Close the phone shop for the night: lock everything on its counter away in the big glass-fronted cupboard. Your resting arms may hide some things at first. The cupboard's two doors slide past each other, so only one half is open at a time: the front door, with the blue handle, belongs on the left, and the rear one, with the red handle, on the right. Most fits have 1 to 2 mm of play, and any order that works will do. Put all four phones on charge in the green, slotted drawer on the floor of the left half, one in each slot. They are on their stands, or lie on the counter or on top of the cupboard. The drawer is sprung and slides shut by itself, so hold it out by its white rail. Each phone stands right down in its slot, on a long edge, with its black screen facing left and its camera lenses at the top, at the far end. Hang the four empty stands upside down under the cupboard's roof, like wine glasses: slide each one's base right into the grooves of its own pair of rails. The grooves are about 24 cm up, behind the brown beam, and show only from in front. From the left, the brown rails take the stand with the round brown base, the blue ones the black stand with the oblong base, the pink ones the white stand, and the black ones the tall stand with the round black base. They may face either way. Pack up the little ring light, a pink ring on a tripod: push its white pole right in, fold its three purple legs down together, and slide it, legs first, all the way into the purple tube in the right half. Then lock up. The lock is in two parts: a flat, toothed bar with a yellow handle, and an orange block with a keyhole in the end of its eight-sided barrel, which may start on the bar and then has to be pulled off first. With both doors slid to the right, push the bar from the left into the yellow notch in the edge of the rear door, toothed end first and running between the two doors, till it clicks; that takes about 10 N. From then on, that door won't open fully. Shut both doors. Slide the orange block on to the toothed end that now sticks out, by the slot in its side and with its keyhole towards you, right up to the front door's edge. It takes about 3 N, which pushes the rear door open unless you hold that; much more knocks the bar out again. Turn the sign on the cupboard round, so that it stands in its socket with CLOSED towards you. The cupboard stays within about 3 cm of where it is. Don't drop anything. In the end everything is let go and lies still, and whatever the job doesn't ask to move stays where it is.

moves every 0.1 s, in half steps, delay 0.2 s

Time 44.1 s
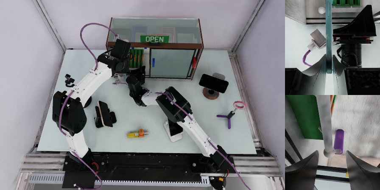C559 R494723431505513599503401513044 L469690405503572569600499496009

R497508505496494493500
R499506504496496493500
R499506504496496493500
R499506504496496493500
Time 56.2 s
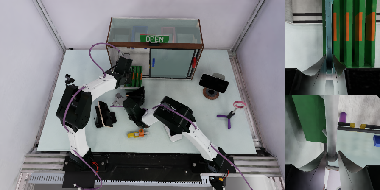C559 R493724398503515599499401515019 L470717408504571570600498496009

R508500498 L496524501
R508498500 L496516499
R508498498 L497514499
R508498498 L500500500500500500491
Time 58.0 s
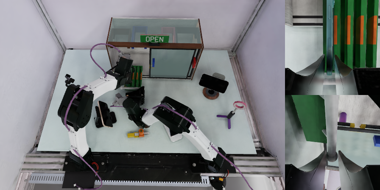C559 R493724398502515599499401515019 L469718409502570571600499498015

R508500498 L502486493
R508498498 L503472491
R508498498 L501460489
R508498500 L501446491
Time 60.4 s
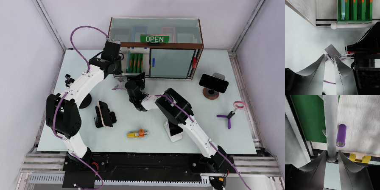C559 R494725423505516599500401516019 L460692406504571570600498496015

R500500548 L498510501
R500500548 L498510501
R500500548 L498510501
R501502544 L498510501
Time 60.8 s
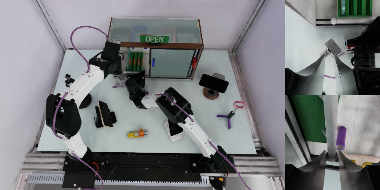C559 R494725426505516599500401516019 L460692406504571570600498496015

R501502537 L498510501
R499502532 L500510500
R501502529 L500510500
R500500527 L500508500
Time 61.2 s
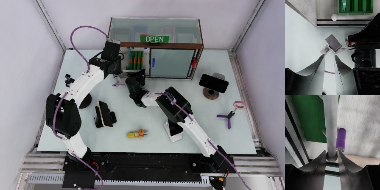C559 R494725429505516599500401516019 L460692406503571571600498497015

R499502523 L500510500
R498502515 L500510500
R498502507 L502508499
L500506500
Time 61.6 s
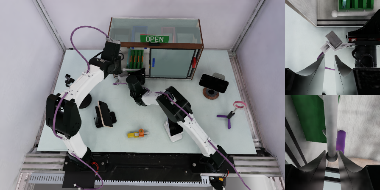C559 R494725432504516599500401516019 L460693406503571571600499497015

L501504502
L501504502
L503504501
hold
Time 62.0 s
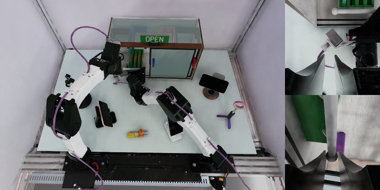C559 R494725433504515599500401515019 L460693406503571571600499497015

hold
hold
hold
hold
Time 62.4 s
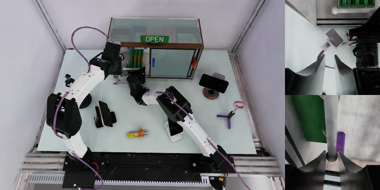C559 R494725433504515599500401515019 L460694406503571570600499497015

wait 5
R502502499498500501522
R502502499498500501522
R502502499498500501521
hold
hold
hold
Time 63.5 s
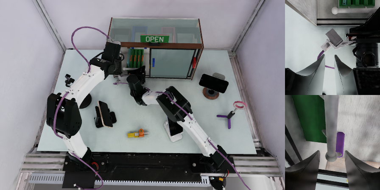C559 R494724433504515599498401515040 L460694406503571570600499497015

hold
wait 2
R503488476504504505500
R504472453507506510500
R498464427507504508500
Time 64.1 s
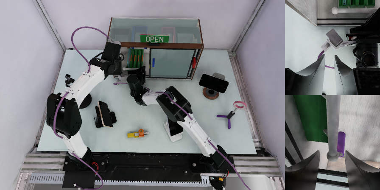C559 R495725432504516599499401516040 L460694406503571570600499497015

R487448412507500508500
R452458408496484501500
R427462416491468499500
R422454420482456497500
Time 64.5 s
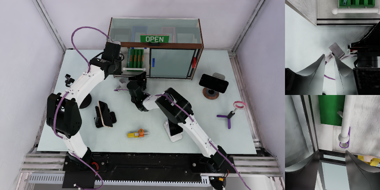C559 R495728421503519598496402519041 L460694406503571570600499497015

R426456418475448493500
R462456432463444489500
R489456445455444489500
R520464452445444490500
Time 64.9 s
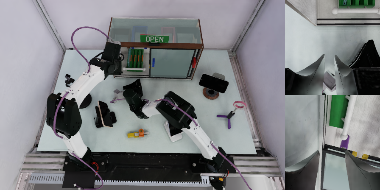C559 R486726408485529595488405527041 L460694406503571570600499497015

R544476453438444490500
R570486449432448496500
R583494436425448501500
R587478429423450509500 L542500474495522489524
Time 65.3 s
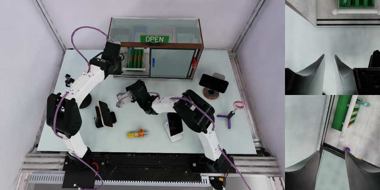C559 R490719401465551579476414545041 L460694407503571570600499497015

R583456424426452519500 L587502450490544480524
R584436415427458529500 L624504419483562474517
R586424406428462537500 L646506391480574471500
R588400414432470544500 L645504368478578469500
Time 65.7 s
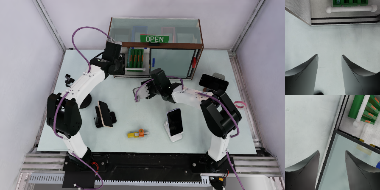C559 R507713397451569552473430567041 L465694405511572568599494490038

R590374426439478553500 L634504353476580470500
R596372445443490553500 L621498345474580470500
R599380456445498553500 L614494336474580470500
R608404483459508542500 L601490328474580470500
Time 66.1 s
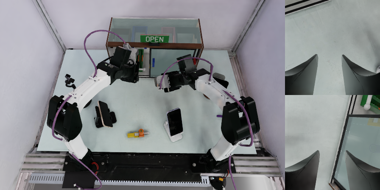C559 R526700391435570530483448584041 L486694391542573553589478460039

R615424506469516535500 L591486323473580469500
R570462501476508524500 L577480325476576470500
R524484490483498518500 L567476332478572469500
R485492478490490514500 L558480352480564471500
